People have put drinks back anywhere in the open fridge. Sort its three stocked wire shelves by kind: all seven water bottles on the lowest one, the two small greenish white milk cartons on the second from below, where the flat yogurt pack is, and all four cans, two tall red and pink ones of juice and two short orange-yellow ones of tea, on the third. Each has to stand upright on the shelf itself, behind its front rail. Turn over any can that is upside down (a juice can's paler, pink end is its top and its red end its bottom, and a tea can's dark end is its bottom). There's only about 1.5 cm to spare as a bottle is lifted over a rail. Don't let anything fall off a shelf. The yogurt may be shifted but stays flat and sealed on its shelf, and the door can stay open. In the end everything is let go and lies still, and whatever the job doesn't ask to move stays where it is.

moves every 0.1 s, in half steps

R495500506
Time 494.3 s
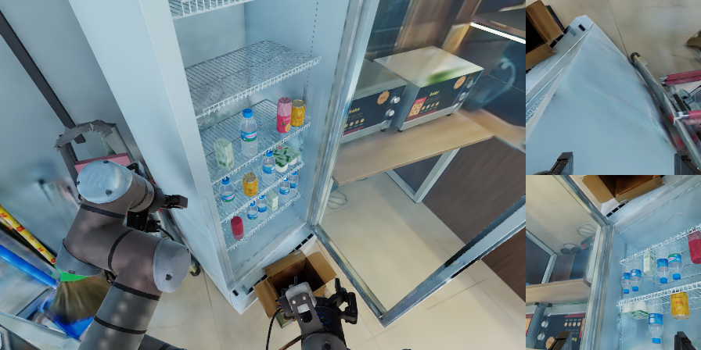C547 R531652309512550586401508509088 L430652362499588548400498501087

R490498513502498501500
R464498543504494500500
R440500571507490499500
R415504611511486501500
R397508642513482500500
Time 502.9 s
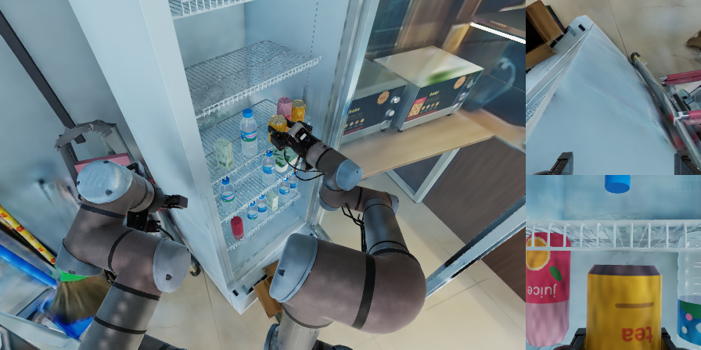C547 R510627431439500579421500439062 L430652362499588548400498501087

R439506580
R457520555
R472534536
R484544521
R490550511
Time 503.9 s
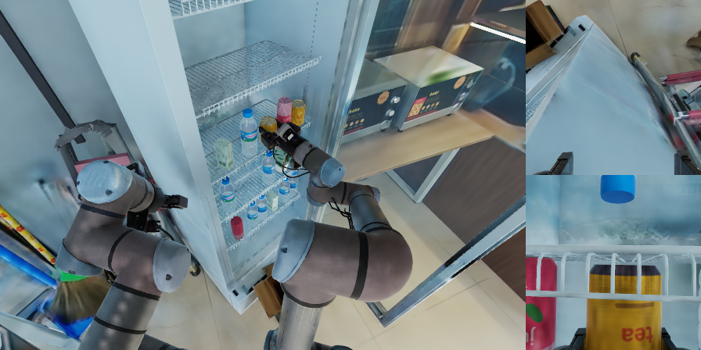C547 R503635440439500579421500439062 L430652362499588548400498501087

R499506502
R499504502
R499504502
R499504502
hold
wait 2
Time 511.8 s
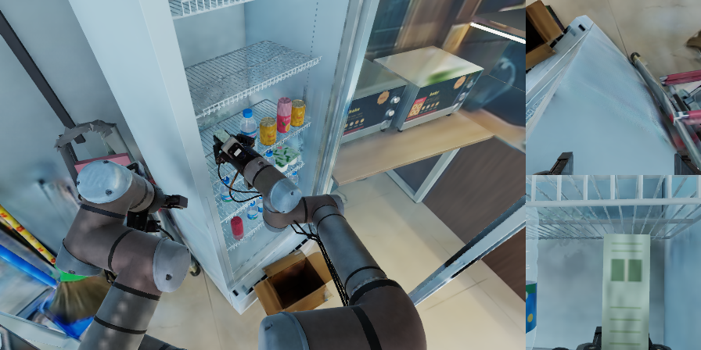C547 R467623407439500579421500439031 L430652362499588548400498501087

R576496416
R593496400
R601510397
R606522400
R601564435500502500490
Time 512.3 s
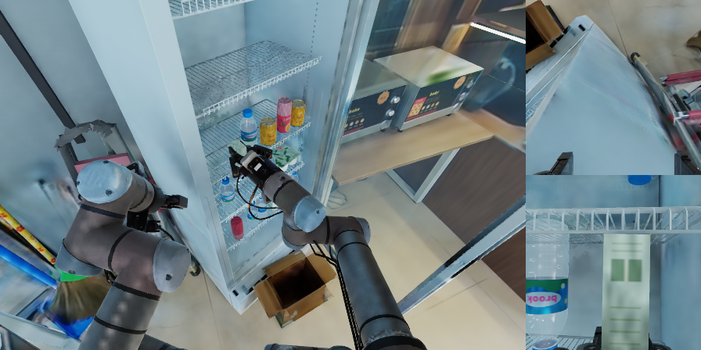C547 R479623395439500579421500439031 L430652362499588548400498501087

R595600467500504500490
R587640503501506498490
R583668530501508498490
R576688555500510500490
R568698571500510500490
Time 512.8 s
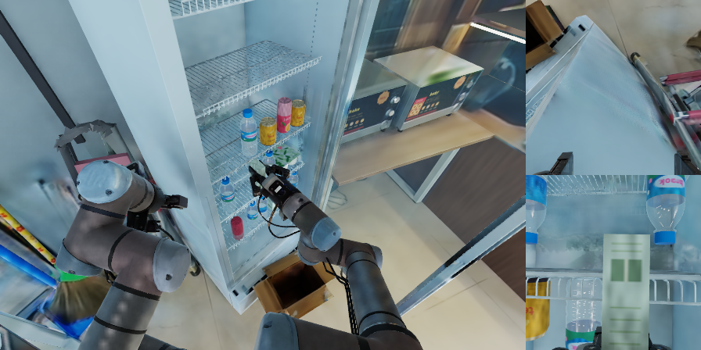C547 R494645395441500581419500441031 L430652362499588548400498501087

R551700599500510500490
R536700623500508500490
R511676637500508500490
R490650645500506500490
R467606637
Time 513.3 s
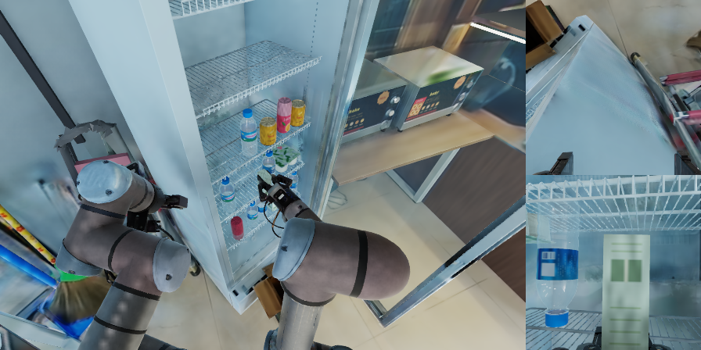C547 R499670411445500583417500445031 L430652362499588548400498501087

R451570629
R450546607
R453534586
R466538559
R479544536
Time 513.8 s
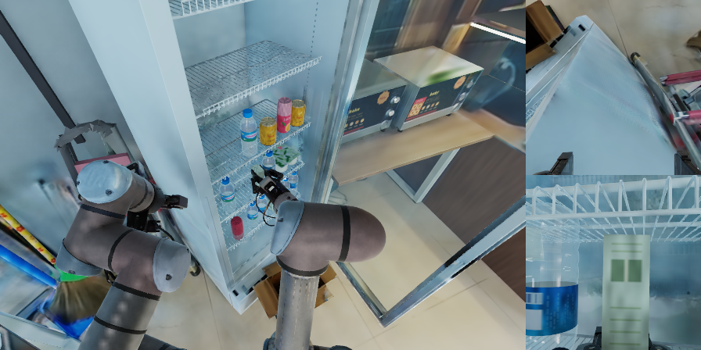C547 R492680428446501584416500446031 L430652362499588548400498501087

R488548521
R493548510
R497536505
R499524502
R499514502
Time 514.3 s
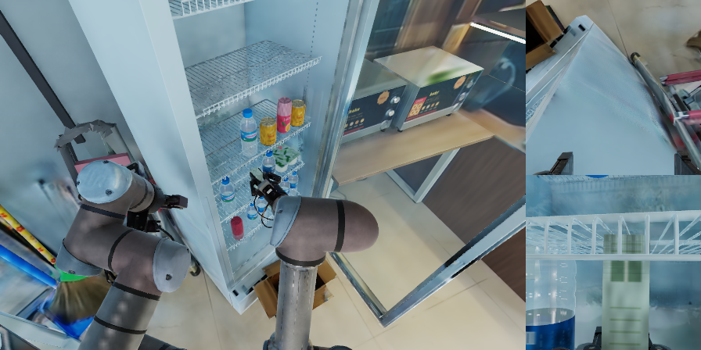C547 R491687430446501584416500446031 L430652362499588548400498501087

R500506500
hold
hold
hold
hold
R502500501500500500517
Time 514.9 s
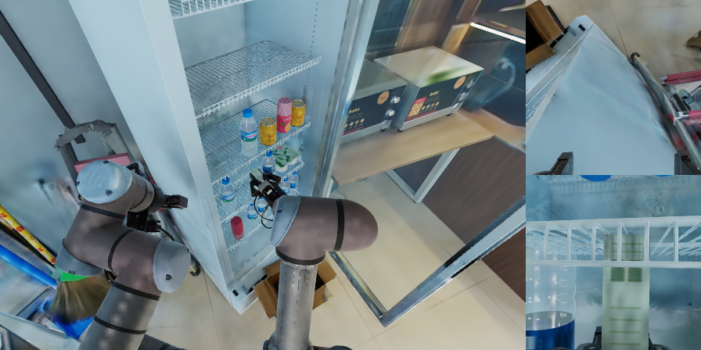C547 R491687430446501584416500446031 L430652362499588548400498501087

R502500501500500500517
R505500494500500500517
R511500485500500500517
R529500456500500500515
R547500427
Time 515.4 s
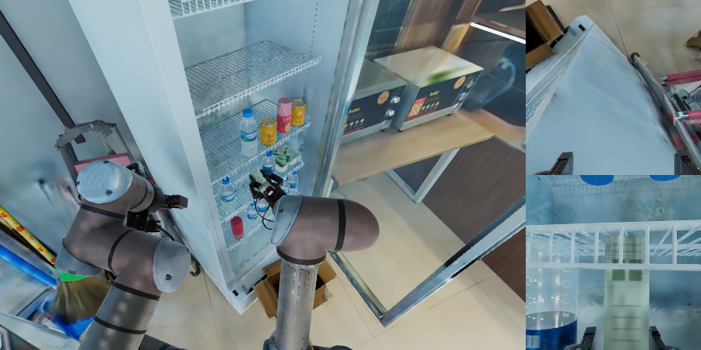C547 R492688429446501584416500446048 L430652362499588548400498501087

R559506397494500513500
R566516376486500525500
R555544369465500556500
R540568366445500585500
R512592389428500612500
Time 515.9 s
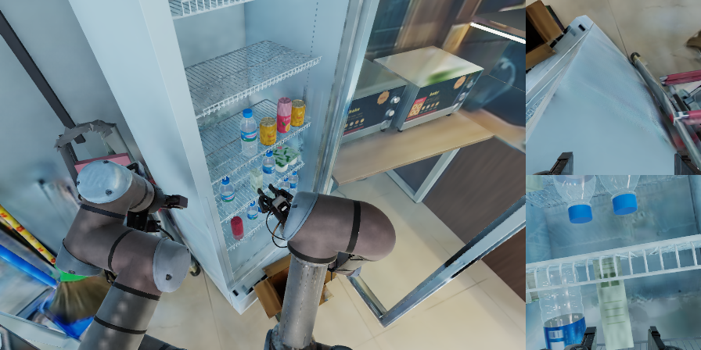C547 R501692411446500584419476447048 L430652362499588548400498501087

R489610411414500632500
R468618432406500644530
R456624448401500650530
R448628456400500654530
R443632460398500658530
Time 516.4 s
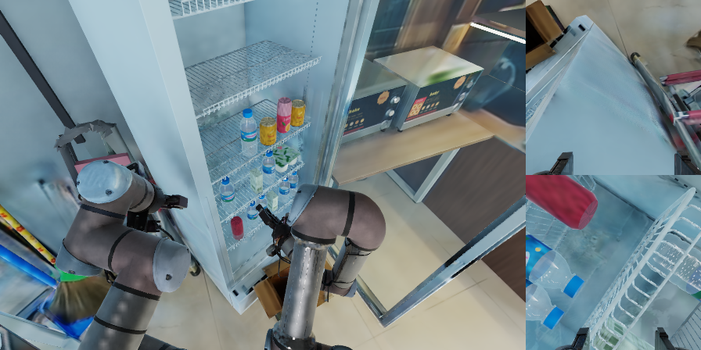C547 R497709401446500584461412475067 L430652362499588548400498501087

R441636461394500660518
R438638462393500664500
R436640461390500669500
R436644461388500673500
R434646461388500675500
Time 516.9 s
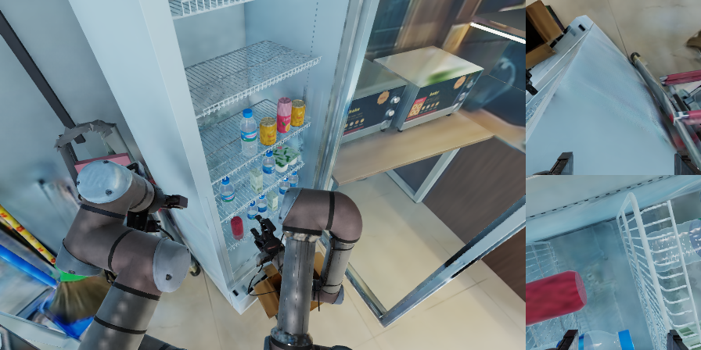C547 R490725397446500584526405517077 L430652362499588548400498501087

R434650461386500679500
R436644461389500671500
R440636463395500663500
R451612468413500634500
R462588473431500605500
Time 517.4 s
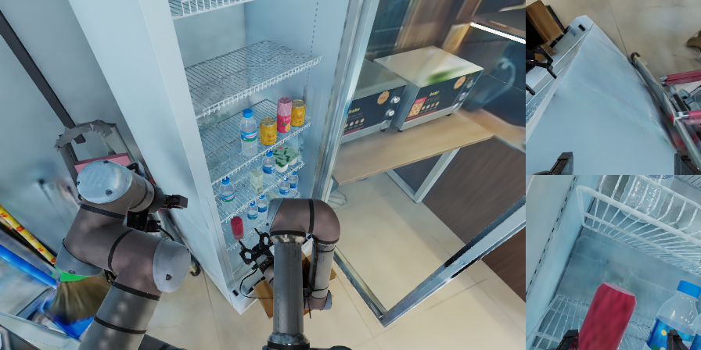C547 R482743392446500584578464551077 L430652362499588548400498501087

R474560481454500571500
R485536489474500541500
R492518494486500520500
R497508496493500510500
R498504499
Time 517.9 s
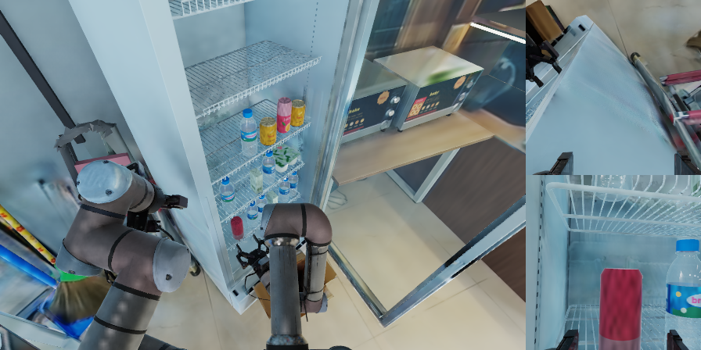C547 R479750390446500584584499554077 L430652362499588548400498501087

hold
hold
hold
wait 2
R497500505
R496500509
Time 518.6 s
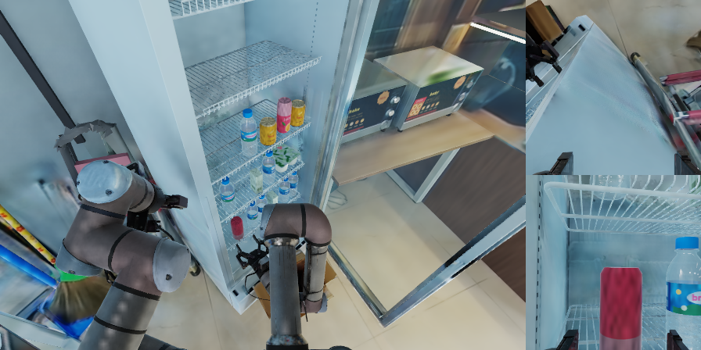C547 R479750390446500584584501554077 L430652362499588548400498501087

R484502530
R470502550
R456500570
R447500586
R449498582
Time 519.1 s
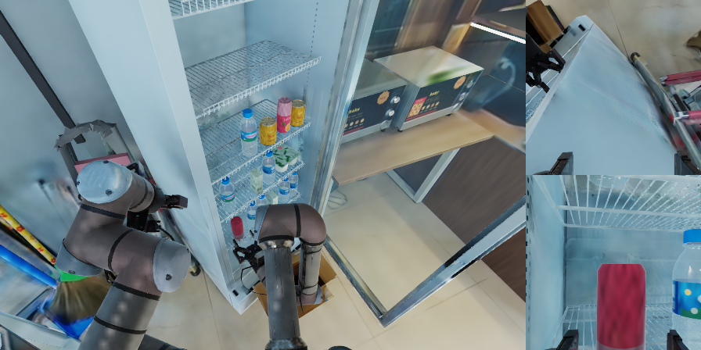C547 R474751398446501584584500554077 L430652362499588548400498501087

R452496575
R466494555
R477494536
R486494520
R493496510
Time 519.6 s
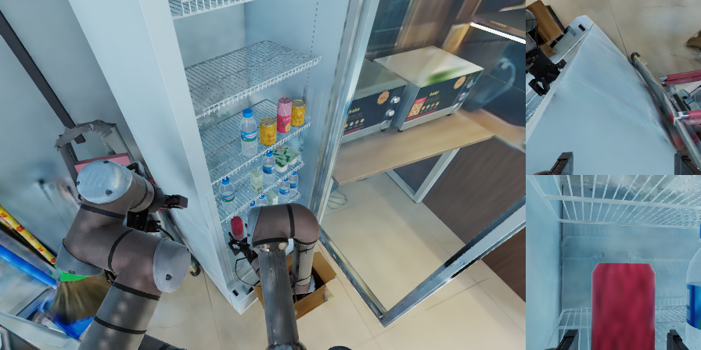C547 R469752405446501584584500554077 L430652362499588548400498501087

R497496505503500499460
R498496504503500499460
R499496502502500501460
hold
R500488500500500500460
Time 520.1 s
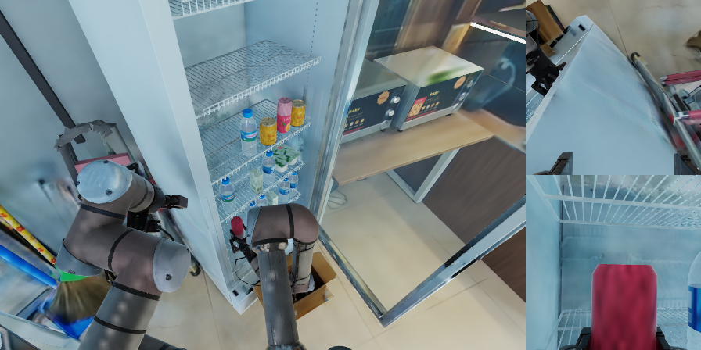C547 R469751406446500584584500554054 L430652362499588548400498501087

R501480498500500500460
R501456498500500500460
R501434498500500500460
R501434498
R501440498
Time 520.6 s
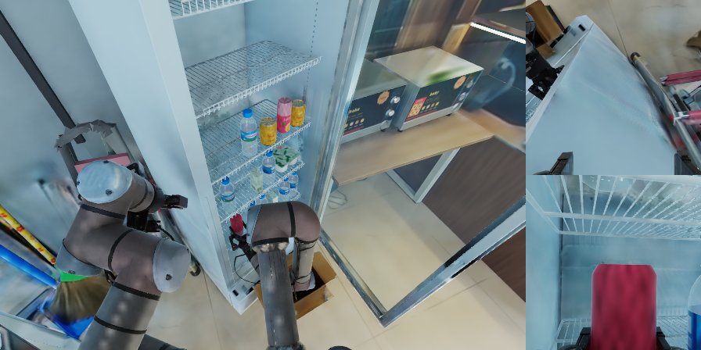C547 R469744406446499584584500554054 L430652362499588548400498501087

R501460498
R501476498
R501488498
R501494498
hold
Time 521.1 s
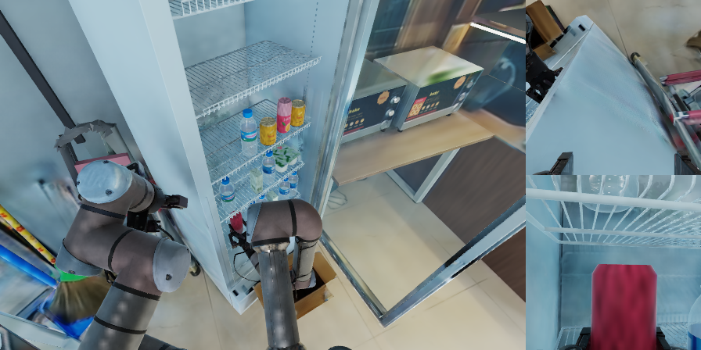C547 R469740406446499584584500554054 L430652362499588548400498501087

hold
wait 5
R500504500
R503506499
R516508485
R530508470
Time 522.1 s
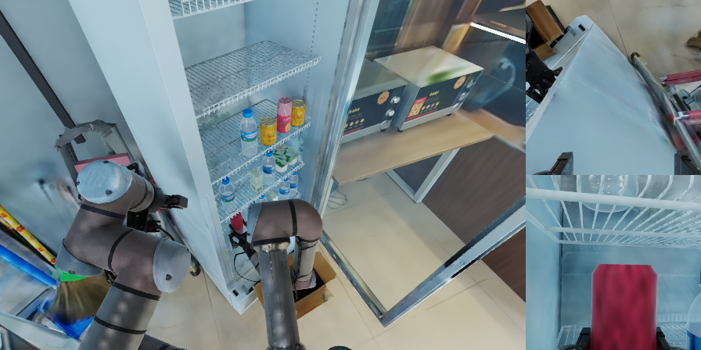C547 R470740405446499584584500554054 L430652362499588548400498501087

R553492443505500489490
R575474420511500481490
R590426401533500449490
R602382391550500422490
R593334400570500393490
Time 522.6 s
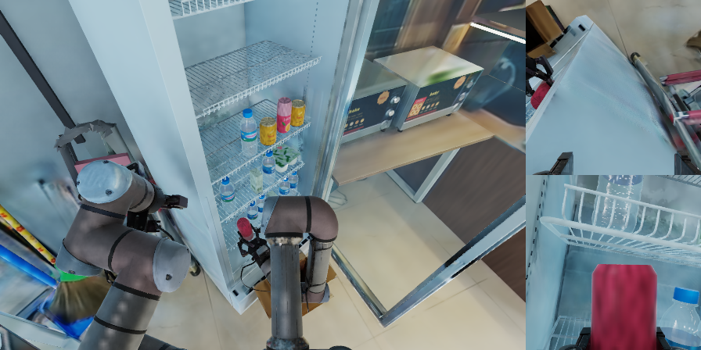C547 R479736395446500584583485554054 L430652362499588548400498501087

R582304410582500372490
R558284437592500360490
R538276456596500351490
R521272474598500347490
R512268484601500344490
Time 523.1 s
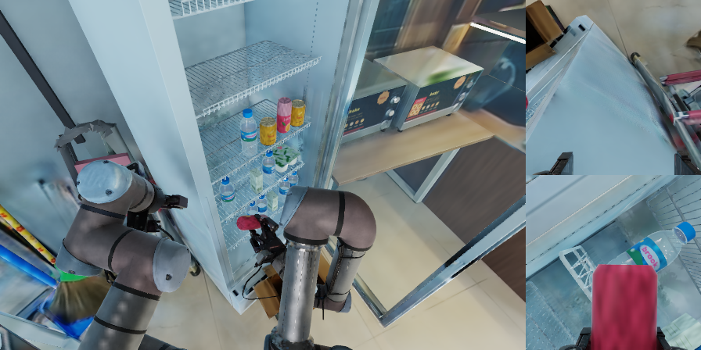C547 R490703386446500584542413527054 L430652362499588548400498501087

R505262489602500342490
R503256493604500339490
R502252492606500335490
R502246492609500332490
R501240494611500329490
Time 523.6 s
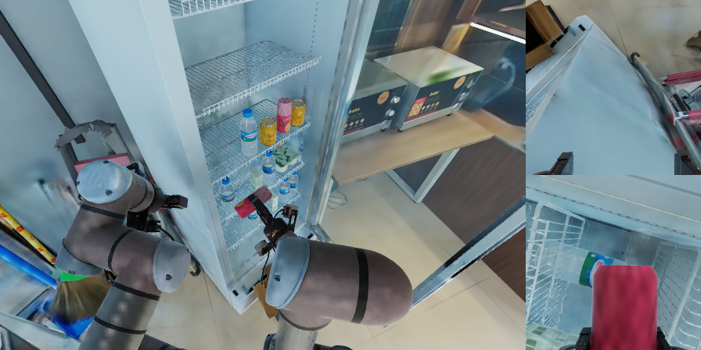C547 R491671386446500584470406481054 L430652362499588548400498501087

R502236492612500325490
R499240493611500329490
R498246495608500334490
R483286508589500361490
R470324521573500386490
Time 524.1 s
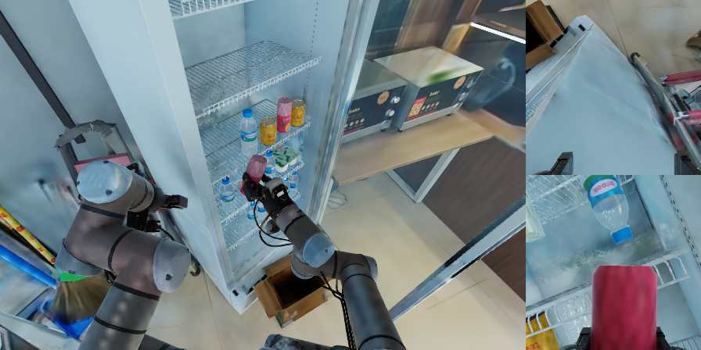C547 R491640387446500584420468449054 L430652362499588548400498501087

R447376544551500420490
R431424563531500453490
R417460578516500474490
R411482591508500488490
R408492594504500495490
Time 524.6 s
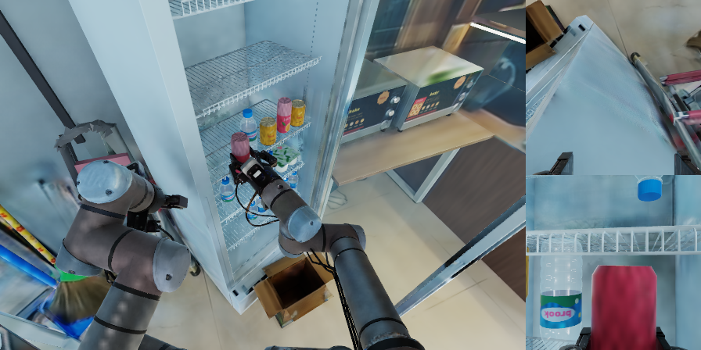C547 R481628396446500584416499446054 L430652362499588548400498501087

R409498592
R425510575
R442520559
R461534537
R477544520
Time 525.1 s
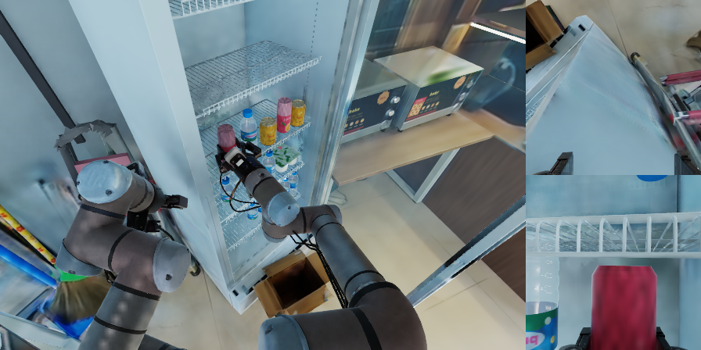C547 R471629407446500584416500446054 L430652362499588548400498501087

R487544509
R494542504
R497534501
R498522499
R498514499
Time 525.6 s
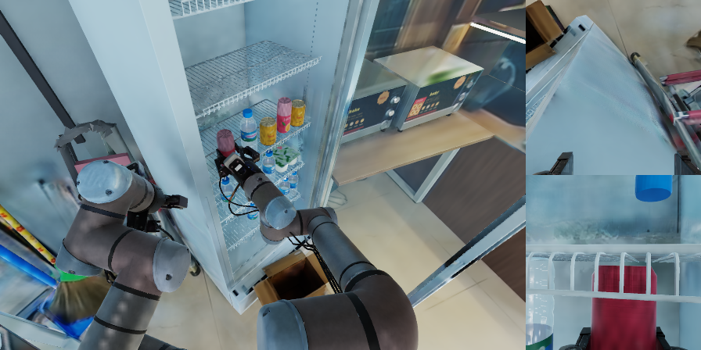C547 R469635408446500584416500446054 L430652362499588548400498501087

R498508499
R499504497
hold
hold
hold
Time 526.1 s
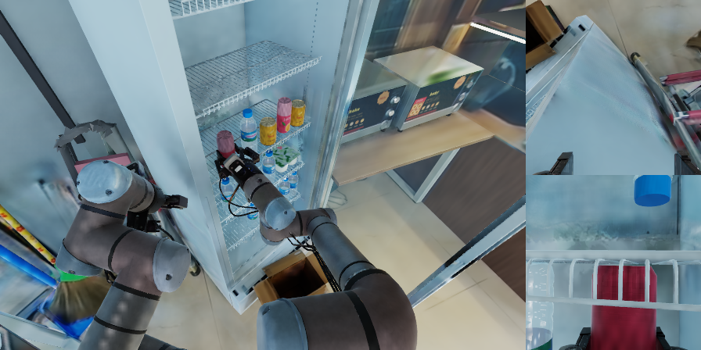C547 R469636408446500584416500446054 L430652362499588548400498501087

hold
hold
hold
hold
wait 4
R500500500500500500515
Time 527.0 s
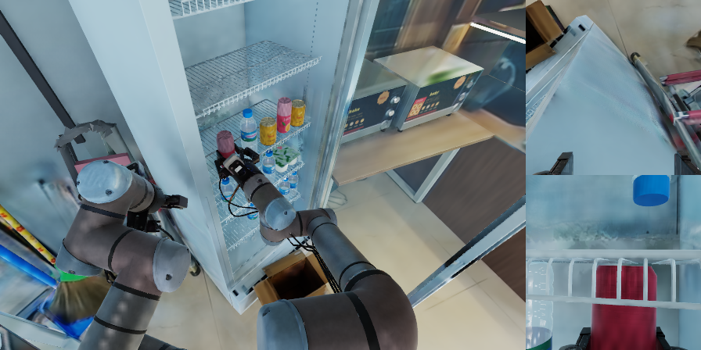C547 R469636408446500584416500446054 L430652362499588548400498501087

R502500501500500500515
R505500494500500500515
R510500487500500500515
R531498457500500500515
R551498433
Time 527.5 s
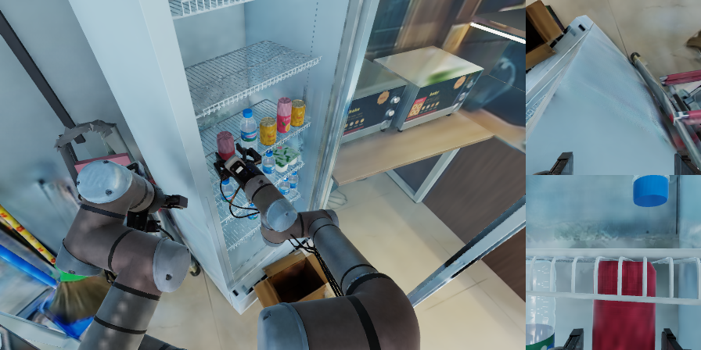C547 R471636406446499584416500446069 L430652362499588548400498501087

R582476428
R605454430
R622422471
R630394510
R618388540498500499484
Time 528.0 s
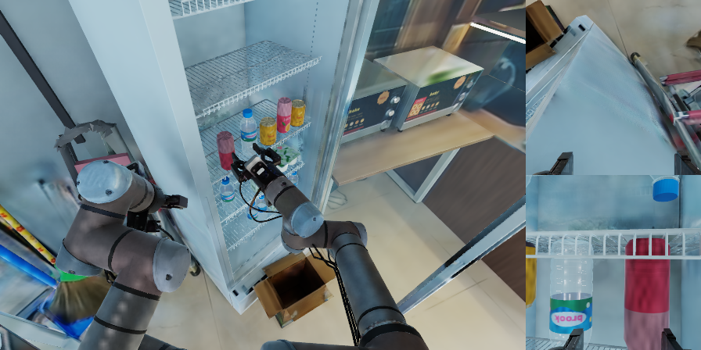C547 R486627399446500584416500446069 L430652362499588548400498501087

R606386556500500500484
R579412548500500500484
R554438536
R534462522500500500495
R518480513
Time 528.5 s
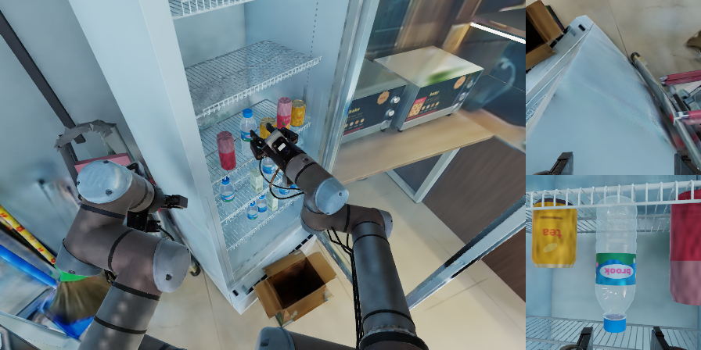C547 R497615405446500584416500446053 L430652362499588548400498501087

R509492509
R504498506
R503500504
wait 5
R496502505
R494502508
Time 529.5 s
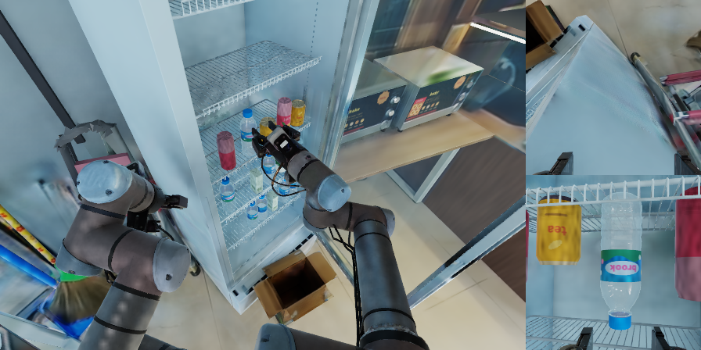C547 R498614407446500584416500446054 L430652362499588548400498501087

R480500528
R466500548
R454498569
R443498584
R443498584
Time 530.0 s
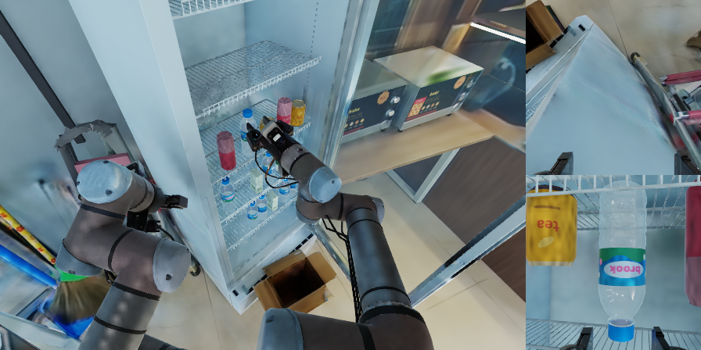C547 R494614413446500584416500446054 L430652362499588548400498501087

R445500580
R459500560
R472500542
R483500523
R490500511
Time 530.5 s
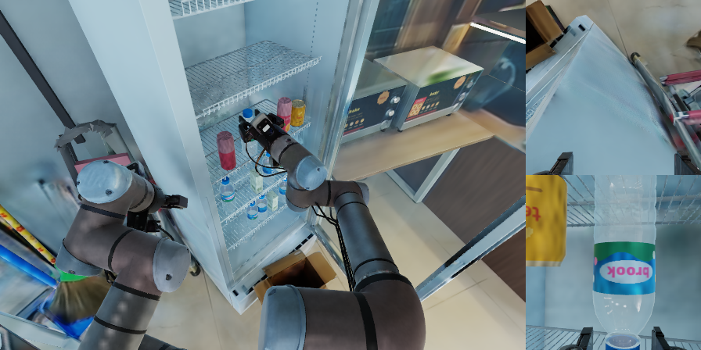C547 R488614423446500584416500446054 L430652362499588548400498501087

R495498506500500500460
R496498503500500500460
R497498501500500500460
hold
R501494498500500500460
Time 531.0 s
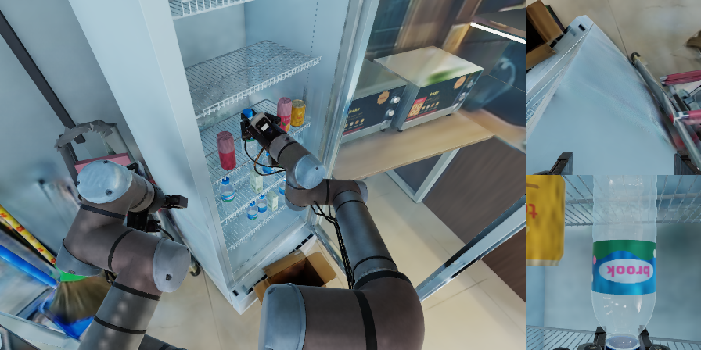C547 R487614424446500584416500446030 L430652362499588548400498501087

R501486498500500500471
R501464498500500500471
R501444498500500500471
R502438496
R502444496
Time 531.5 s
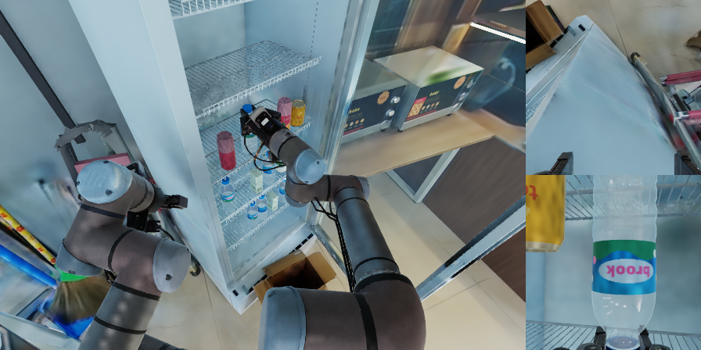C547 R487609424446500584416500446030 L430652362499588548400498501087

R502460496
R502474496
R500484496
R500490496
R502492496
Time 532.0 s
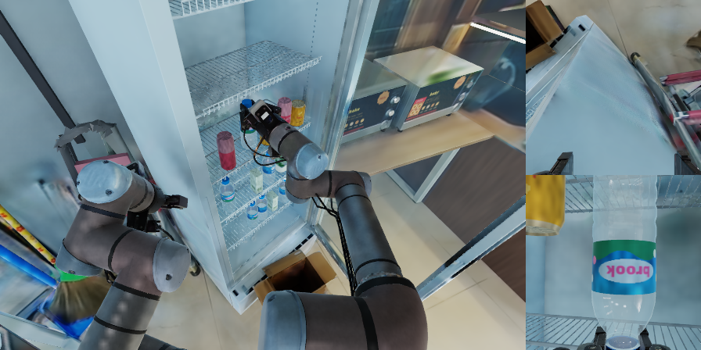C547 R487605424446500584416500446030 L430652362499588548400498501087

R501496498
hold
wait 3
R504502495
R510502489
R531502466
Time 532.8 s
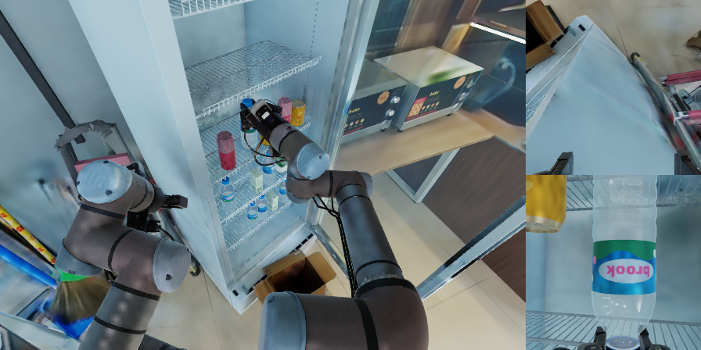C547 R488605423446500584416500446030 L430652362499588548400498501087

R553502443
R576502418
R590504401
R594518394
R590534392
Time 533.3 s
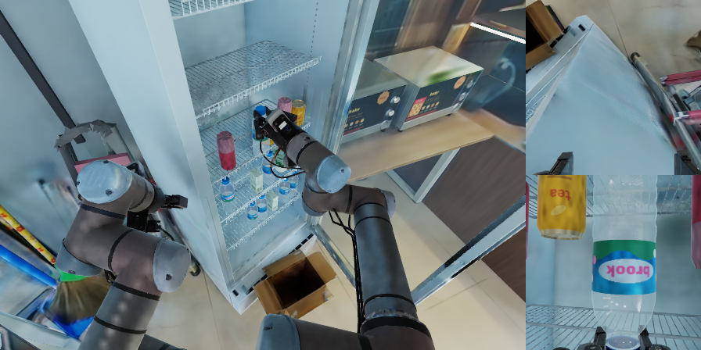C547 R499605411446500584416500446030 L430652362499588548400498501087

R563578408
R537620425
R512662442
R492692455
R480710462
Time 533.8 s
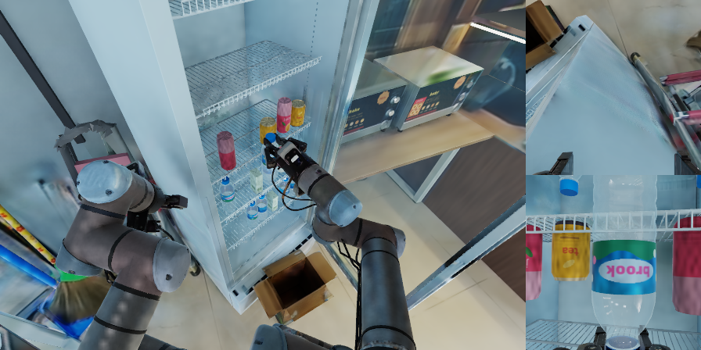C547 R505620400446500584416500446030 L430652362499588548400498501087

R476722467
R471726469
R469728468
R469730468
R467730467
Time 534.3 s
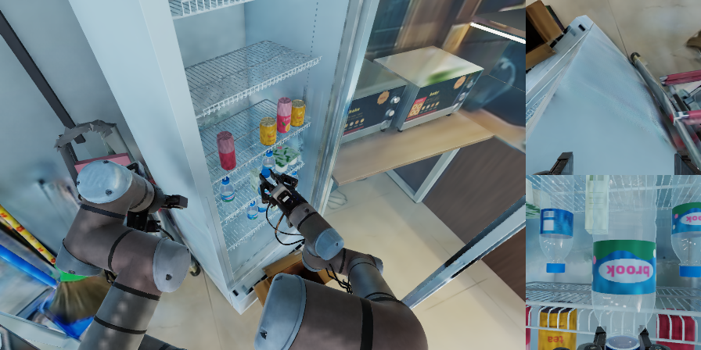C547 R501657396446500584416500446030 L430652362499588548400498501087

R467730467
R468728465
R468728465
R468728465
R470720466
